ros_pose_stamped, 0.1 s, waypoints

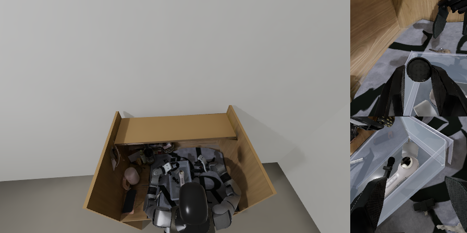R 324 -52 119, 18 81 -55, 79 -45 -41, 64. L 338 67 137, 46 -86 -21, -88 -42 -22, 27. Camera -93 65 1111, 69 2 -72, 1 -100 -2
right_pose: {position: {x: 0.3238, y: -0.0521, z: 0.1188}, orientation: {x: -0.805, y: -0.358, z: -0.281, w: 0.381}}
right_gripper: {position: 0.0644}
left_pose: {position: {x: 0.3376, y: 0.0671, z: 0.1368}, orientation: {x: 0.620, y: -0.472, z: 0.570, w: 0.260}}
left_gripper: {position: 0.0266}

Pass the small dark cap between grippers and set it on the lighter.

right_pose: {position: {x: 0.3044, y: -0.0754, z: 0.0830}, orientation: {x: -0.753, y: -0.491, z: -0.332, w: 0.285}}
right_gripper: {position: 0.0648}
left_pose: {position: {x: 0.3108, y: 0.1299, z: 0.1358}, orientation: {x: 0.727, y: -0.371, z: 0.542, w: 0.201}}
left_gripper: {position: 0.0000}
